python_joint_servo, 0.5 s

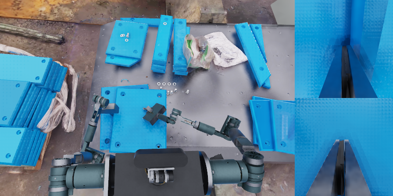R joints -60 78 21 -92 13 46 28, 422 41 128, 50 57 -65, 73 -68 -3, 0. L joints -96 -93 112 -104 -11 110 -22, 404 285 97, -7 -18 -98, -6 -98 19, 0. Camera 27 42 1396, 36 -2 -93, -3 -100 1
right.servo_j([-1.041, 1.359, 0.371, -1.608, 0.235, 0.809, 0.483])
right.gripper.move(0.000)
left.servo_j([-1.672, -1.629, 1.948, -1.817, -0.192, 1.919, -0.379])
left.gripper.move(0.000)

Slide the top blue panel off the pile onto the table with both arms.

right.servo_j([-1.044, 1.314, 0.370, -1.650, 0.247, 0.813, 0.488])
left.servo_j([-1.689, -1.625, 1.994, -1.799, -0.216, 1.905, -0.404])
